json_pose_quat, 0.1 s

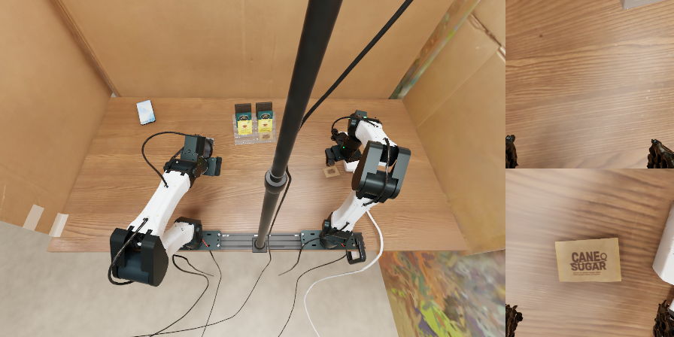R 307 -326 89, 3 -1 -100, 17 -98 1, 77. L 266 203 152, 57 -10 -82, -18 -98 0, 76. Camera -170 41 899, 48 -1 -88, -1 -100 1
{"right": {"position": [0.307, -0.326, 0.089], "rotation": [0.004, 0.996, 0.087, 0.016], "gripper": 0.077}, "left": {"position": [0.266, 0.203, 0.152], "rotation": [0.025, 0.950, -0.085, 0.301], "gripper": 0.076}}

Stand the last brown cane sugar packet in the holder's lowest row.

{"right": {"position": [0.312, -0.329, 0.071], "rotation": [0.012, 0.994, 0.106, 0.004]}, "left": {"position": [0.265, 0.203, 0.152], "rotation": [0.024, 0.950, -0.085, 0.300]}}
